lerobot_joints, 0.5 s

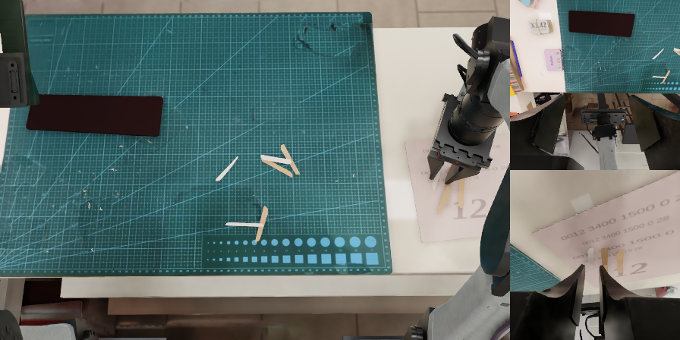R joints -13 106 67 -52 0 9, 277 -286 26, -1 0 -100, -37 -93 0, 19. L joints 12 86 111 -88 6 9, 273 275 306, 45 -1 -89, 1 -100 2, 87. Camera -6 -10 850, 33 1 -94, -1 -100 -1
{"right_j1.pos": -12.5, "right_j2.pos": 105.8, "right_j3.pos": 67.4, "right_j4.pos": -52.5, "right_j5.pos": -0.1, "right_j6.pos": 9.5, "right_grip.pos": 22, "left_j1.pos": 11.9, "left_j2.pos": 86.0, "left_j3.pos": 110.7, "left_j4.pos": -88.3, "left_j5.pos": 5.9, "left_j6.pos": 9.4, "left_grip.pos": 100}

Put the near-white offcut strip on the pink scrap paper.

{"right_j1.pos": -1.2, "right_j2.pos": 103.0, "right_j3.pos": 69.3, "right_j4.pos": -56.9, "right_j5.pos": -0.1, "right_j6.pos": 23.7, "right_grip.pos": 22, "left_j1.pos": 11.9, "left_j2.pos": 86.0, "left_j3.pos": 110.7, "left_j4.pos": -88.3, "left_j5.pos": 5.9, "left_j6.pos": 9.4, "left_grip.pos": 100}
